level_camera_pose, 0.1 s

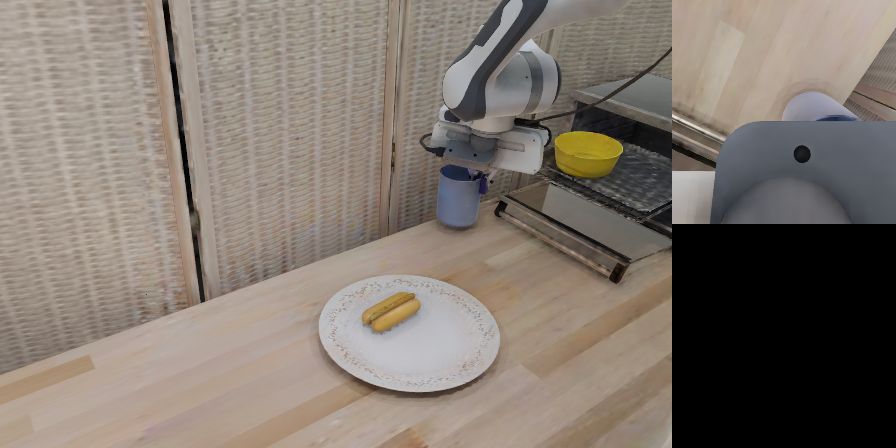R 276 474 976, 0 100 2, -88 -1 47, 4. Camera 566, 0 50 87, 100 -1 0
R569618494500600502412499547004

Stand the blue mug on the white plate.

R566608484500600500411500545000
